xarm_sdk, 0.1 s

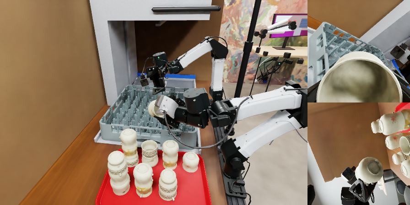R 371 -5 277, 15 98 -10, -27 -6 -96, 94. L 298 186 261, 82 -53 -20, -26 -67 70, 68. Camera 207 764 624, 17 -85 -49, -98 -19 -2
right.set_servo_cartesian([371.5, -5.3, 276.8, -96.1, 14.6, -10.5])
right.set_gripper_position(850)
left.set_servo_cartesian([297.9, 186.3, 261.1, 105.9, -43.5, 46.1])
left.set_gripper_position(619)

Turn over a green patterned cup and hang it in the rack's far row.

right.set_servo_cartesian([371.4, -5.4, 276.9, -96.1, 14.7, -10.5])
left.set_servo_cartesian([322.7, 149.1, 261.1, 96.1, -26.4, 44.9])
left.set_gripper_position(246)
